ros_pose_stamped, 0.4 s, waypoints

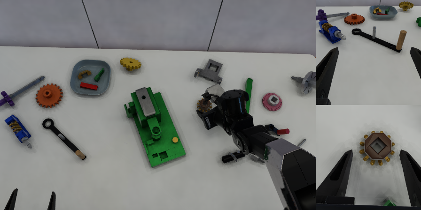R 419 -147 27, 60 35 -72, 51 -86 1, 64. L 124 330 106, 100 -4 -5, -4 -100 1, 97. Camera 71 4 894, 38 1 -93, 3 -100 0
right_pose: {position: {x: 0.4188, y: -0.1473, z: 0.0274}, orientation: {x: -0.894, y: -0.245, z: -0.362, w: 0.094}}
right_gripper: {position: 0.0637}
left_pose: {position: {x: 0.1240, y: 0.3304, z: 0.1056}, orientation: {x: 0.726, y: -0.009, z: 0.687, w: 0.018}}
left_gripper: {position: 0.0972}

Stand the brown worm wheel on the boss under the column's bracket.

right_pose: {position: {x: 0.4272, y: -0.1418, z: 0.0183}, orientation: {x: -0.895, y: -0.243, z: -0.364, w: 0.091}}
right_gripper: {position: 0.0594}
